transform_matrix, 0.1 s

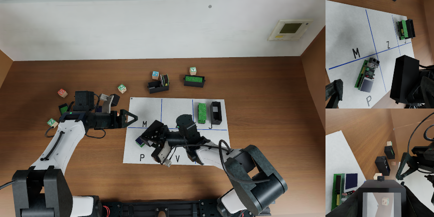R 256 46 119, 14 93 -34, 29 29 91, 40. L 327 126 154, 28 -72 -64, -26 -69 67, 94. Camera -6 -3 899, 45 -2 -89, -3 -100 0
right matrix: -0.945 0.293 0.144 0.256 0.231 0.289 0.929 0.046 0.231 0.911 -0.341 0.119; gripper: 0.040
left matrix: 0.926 -0.256 0.279 0.327 0.026 -0.694 -0.720 0.126 0.378 0.673 -0.636 0.154; gripper: 0.094

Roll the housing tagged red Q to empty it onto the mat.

right matrix: -0.993 0.115 0.036 0.272 0.052 0.139 0.989 0.033 0.109 0.984 -0.144 0.134; gripper: 0.026
left matrix: 0.977 -0.171 0.123 0.328 0.054 -0.363 -0.930 0.086 0.204 0.916 -0.345 0.158
